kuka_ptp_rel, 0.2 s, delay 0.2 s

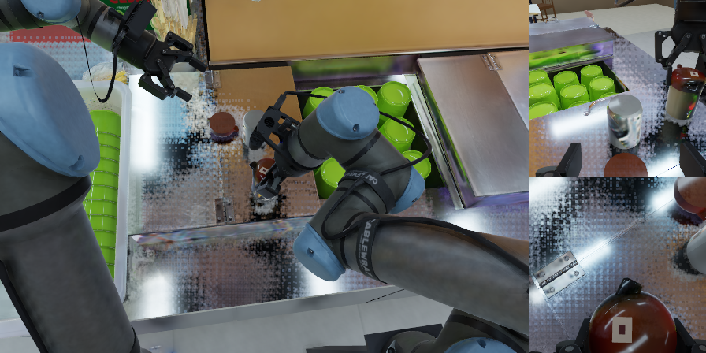R joints -47 -94 -136 -23 95 -12, 414 -75 174, 19 29 -94, 83 -56 0, 65. L joints -82 -130 -75 -111 41 144, 613 57 243, -38 -81 -44, -91 42 0, 81. Camera 91 22 855, 42 -12 -90, -13 -99 7

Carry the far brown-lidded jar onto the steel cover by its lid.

R: PTP_REL {A1 0.01, A2 0.30, A3 0.09, A4 -0.23, A5 0.05, A6 0.00}
R: GRIP(87.4)
L: GRIP(82.2)
